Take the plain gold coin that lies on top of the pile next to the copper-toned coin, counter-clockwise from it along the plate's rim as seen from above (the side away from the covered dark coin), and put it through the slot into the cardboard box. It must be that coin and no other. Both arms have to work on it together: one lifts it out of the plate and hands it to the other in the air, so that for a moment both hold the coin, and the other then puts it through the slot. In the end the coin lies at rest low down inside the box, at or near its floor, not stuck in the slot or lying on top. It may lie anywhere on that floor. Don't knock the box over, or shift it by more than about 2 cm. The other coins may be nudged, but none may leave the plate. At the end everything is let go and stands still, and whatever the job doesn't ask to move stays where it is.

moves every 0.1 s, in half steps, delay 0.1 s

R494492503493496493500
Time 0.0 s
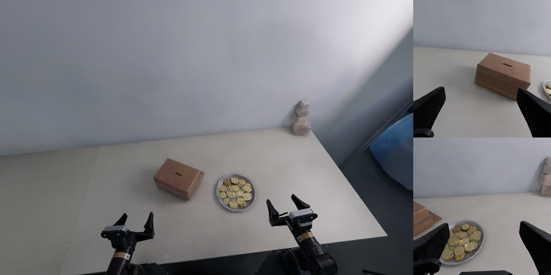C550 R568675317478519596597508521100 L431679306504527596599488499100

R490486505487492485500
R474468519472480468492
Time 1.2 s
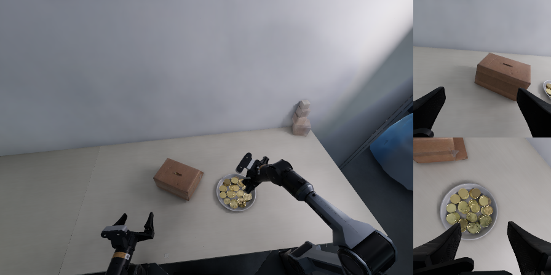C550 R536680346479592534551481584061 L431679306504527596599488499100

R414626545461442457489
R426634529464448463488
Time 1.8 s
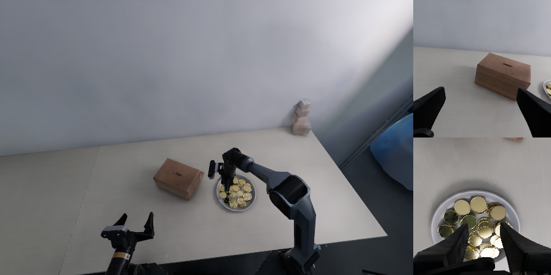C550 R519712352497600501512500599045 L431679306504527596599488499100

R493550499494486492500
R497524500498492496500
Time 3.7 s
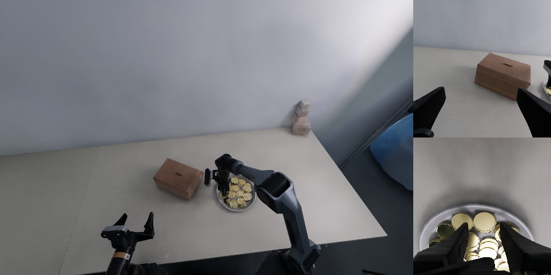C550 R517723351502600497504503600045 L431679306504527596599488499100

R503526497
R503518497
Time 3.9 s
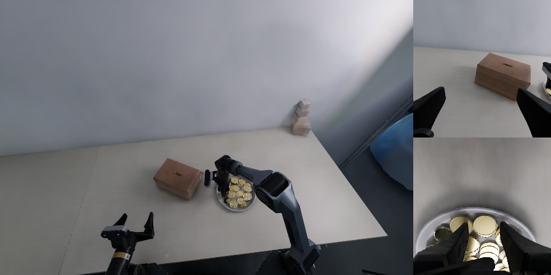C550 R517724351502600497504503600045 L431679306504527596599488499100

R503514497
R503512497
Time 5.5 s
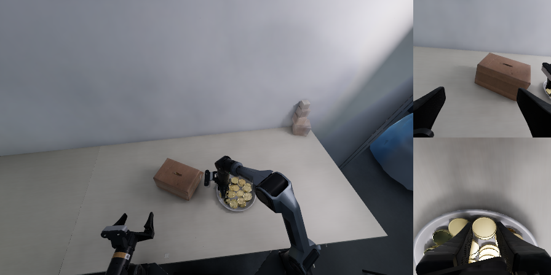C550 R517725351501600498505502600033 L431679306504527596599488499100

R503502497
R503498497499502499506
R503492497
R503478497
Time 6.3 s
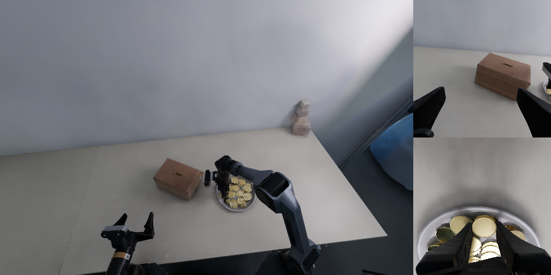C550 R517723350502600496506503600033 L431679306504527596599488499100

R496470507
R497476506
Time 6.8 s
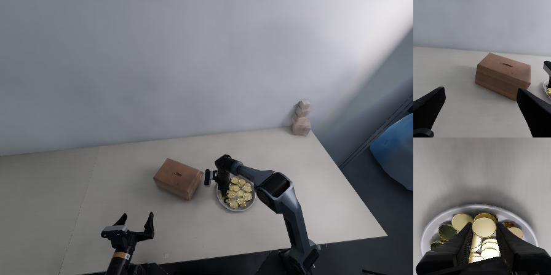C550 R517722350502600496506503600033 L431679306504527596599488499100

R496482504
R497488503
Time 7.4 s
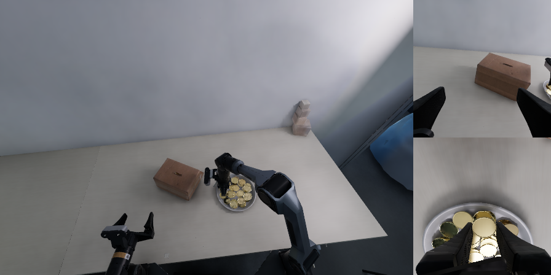C550 R517719351502600497506502600033 L431679306504527596599488499100

R497490500500502503500 L504494501496502499500
R494480500500506503500 L507490501490502496500
R484468499497524509500 L519476509480506492491
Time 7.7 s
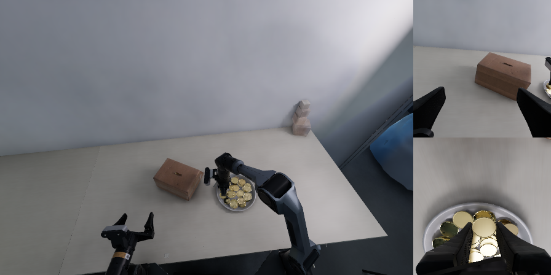C550 R517719351501600498506502600033 L431679306504528596599488500100

R474460495496540516500 L530460515473510485491
R462458491492562523500 L540450524467514483487
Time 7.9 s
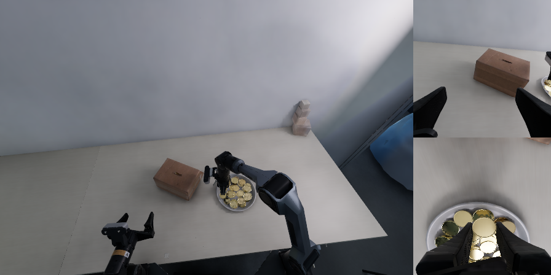C550 R516716351500600498512502599033 L432678306506535594599486499094

R452458487488576527500 L546448533464516480491
R446460487484588532500 L552452541464518480487
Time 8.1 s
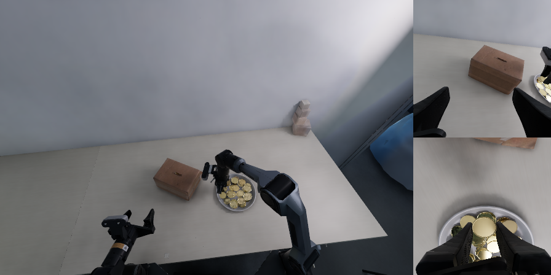C550 R513712350494600498527504596033 L435674308511543589598481497086

R445462489480592533500 L555454547465518478491
R443462493477592533500 L557462551468518478488
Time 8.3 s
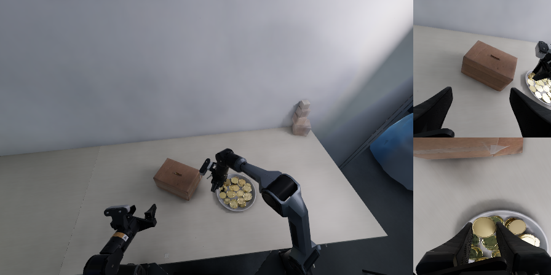C550 R508708348484599495554513583033 L440670312519554582596474495076

R445464497474592533500 L558466555470520480491
R448464503473592532500 L558470558473520480487
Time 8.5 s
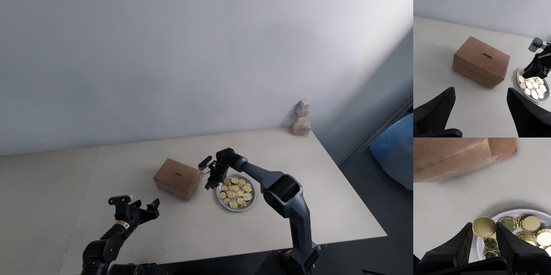C550 R504706347478597494567520571033 L443668315524559577595469494070

R448462506471594533500 L558474561473520480491
R451462508468592533500 L558478561475518479487
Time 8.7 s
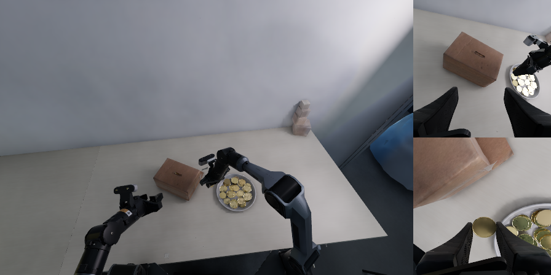C550 R500703347469595494581530551033 L447667320531564571593464492062

R452464510464592532500 L557482562478518479491
R456464511461590532500 L558488561480516481486
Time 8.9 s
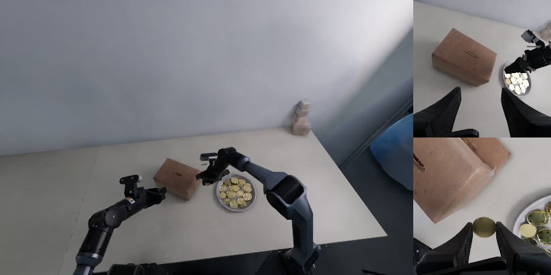C550 R495699347458591495588542521033 L452665327539568563590457490052

R461464512458588532500 L560492562480518481490
R464462515456588532500 L560498562480516481485
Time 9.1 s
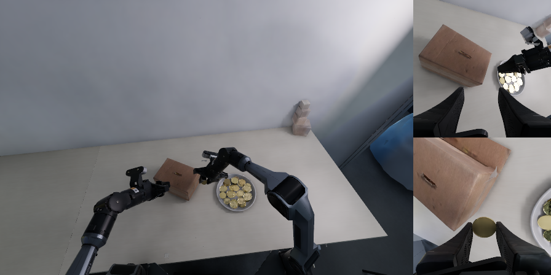C550 R492697347453588496588547501033 L455666331543570557588454490045

R467462518453586532500 L560500562482516481489
R469462521450584533500 L561506561485516481485
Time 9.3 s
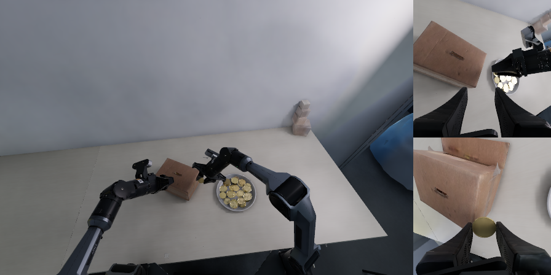C550 R489693348445584498581553475033 L459667336548571551585449490035

R472462523447584533500 L560510559487516482490
R475462526447580533500 L561514555488514483495
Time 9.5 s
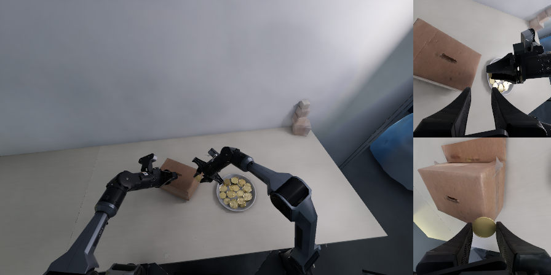C550 R485689349437578501565553446033 L465669342555571545582444490024

R478462526446578531500 L561518552488512483500
R484468526451568528500 L554518542491510486500
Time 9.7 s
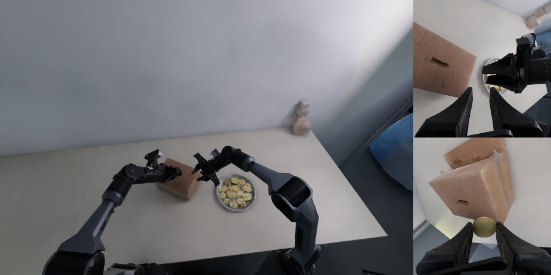C550 R483687350433575503553550431033 L468670345557571541580441489023

R488474524457560525500 L548518534494508489500
R495484520469544518500 L535510522498506493500
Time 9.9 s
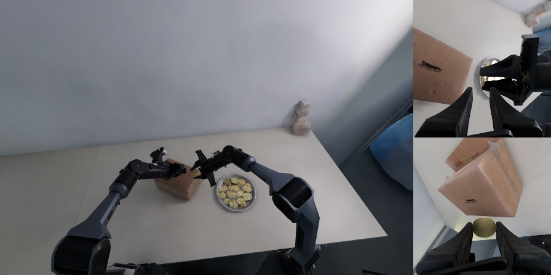C550 R481684351429570506536543417033 L471673349560570538578438490023

R499490518479532513500 L527504515501504496500
R503496514487520507500 L516496512
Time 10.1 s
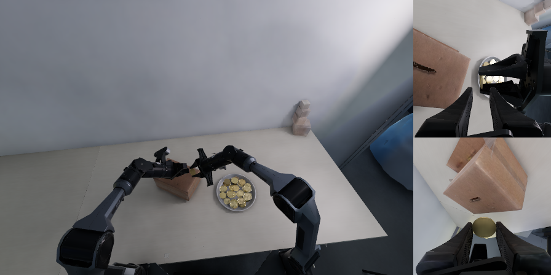C550 R480682352427568508523536410033 L474675350562570535577437490023

R505500513493512504500 L512492511
R506502511496508504500 L507490510
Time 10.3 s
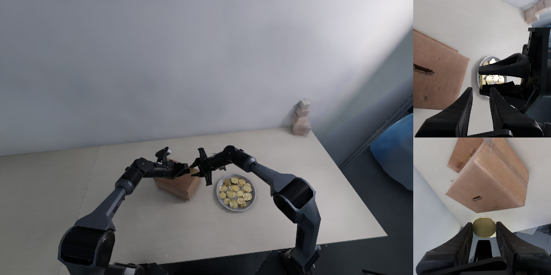C550 R480682352427567509521535409033 L475676350562570535577437490023

R506504511497508503500 L507490510
R505504510499506501500 L509488508
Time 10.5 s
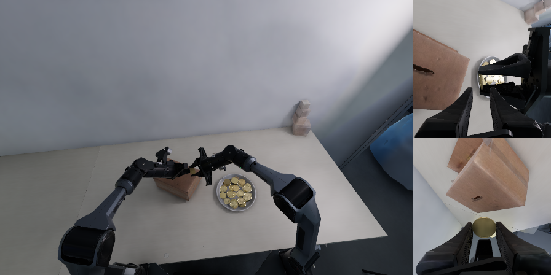C550 R480682353426567509520534408033 L475676350562570535577437489023

R505504510 L507488510
R503502508 L506490505
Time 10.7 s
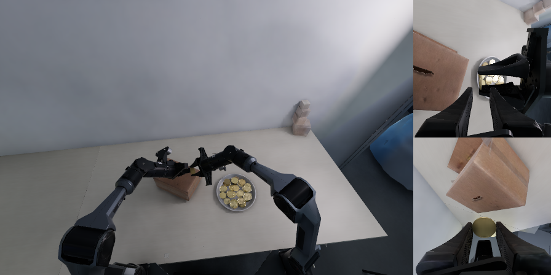C550 R480682353426567509519534408033 L475675350562570536577437489023

R503502506 L504496504
R503502503 L501498501
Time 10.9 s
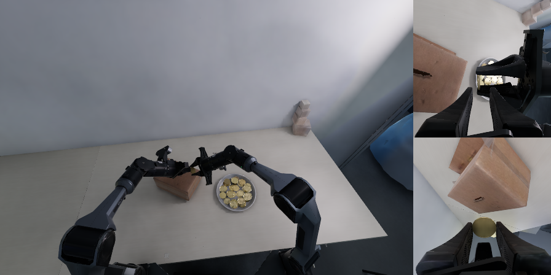C550 R481682354426567510518534408033 L475674351563569536576436488023

hold
hold
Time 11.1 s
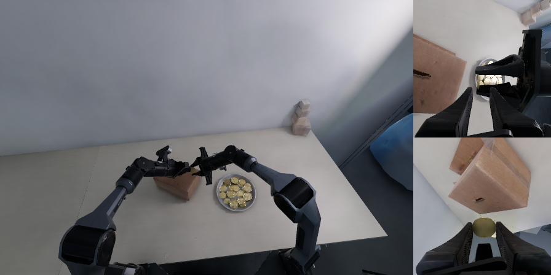C550 R481682354426567511518534408033 L476674351563569536576436488023

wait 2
L503508503
L506514505
L512526511
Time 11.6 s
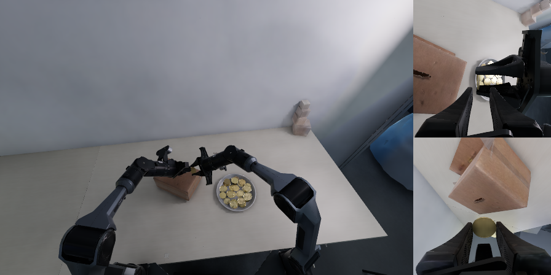C550 R481682354426567511518534408033 L476675352563569536576436488023

L517534514
L520536514
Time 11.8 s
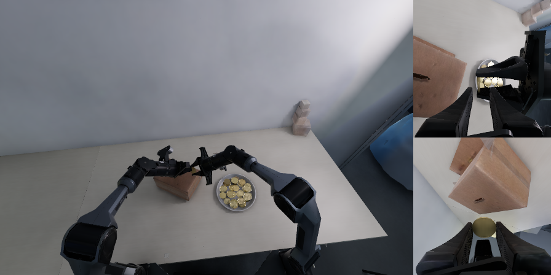C550 R481682354426567511518534408033 L477677353563568537576436488023

L520534511
L516528507
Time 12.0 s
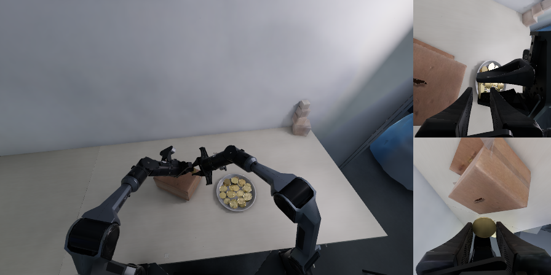C550 R481682354426567511518534408033 L479679354563568537576436488023

L511520503
L506514500499500499477
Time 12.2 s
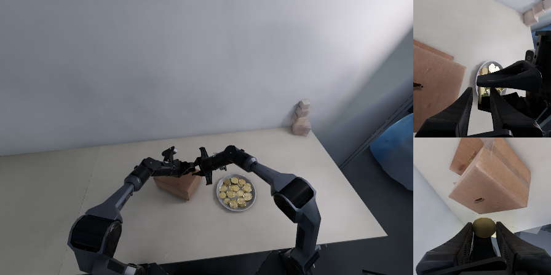C550 R481682354426567511518534408033 L480681355563568537576436488023

L501510499499500499477
L500508497497500500491
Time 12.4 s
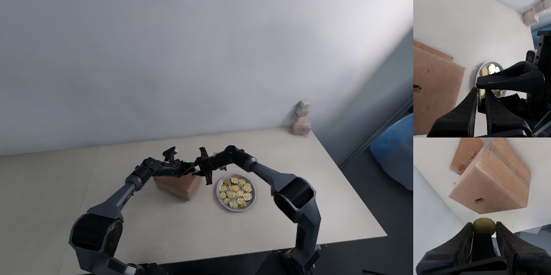C550 R481682354426567511517534408033 L480681355563568537576436488006

R497502497 L501506493
R497502497 L503506491
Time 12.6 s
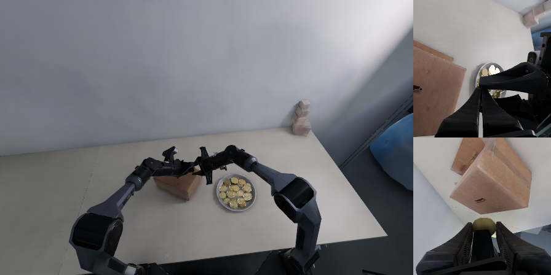C550 R481682354426567511517534408033 L480681356563568537576436489001

R497502497 L503506491
L501506493
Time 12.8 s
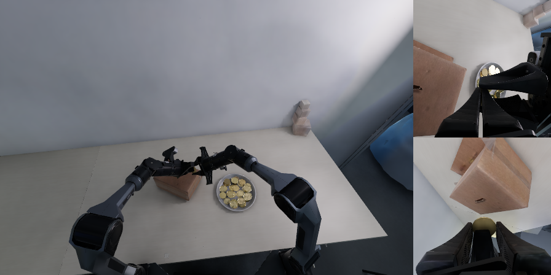C550 R481682354426567511517534408033 L480682356563568537576436489001

L501506493
L500506494
L500504494
L500504494
L501504496
L501504496
L500504497
L500504497
L500502497
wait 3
R500498500500500500514
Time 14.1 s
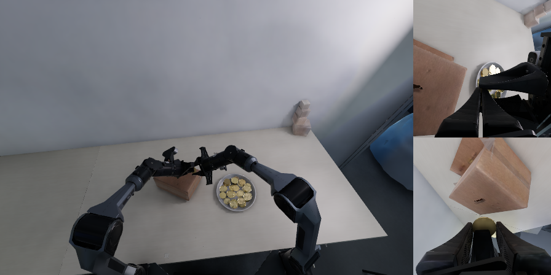C550 R481682354426567511517534408033 L480682356563568537576436489001

R500498500500500500513
R500498500500500500508
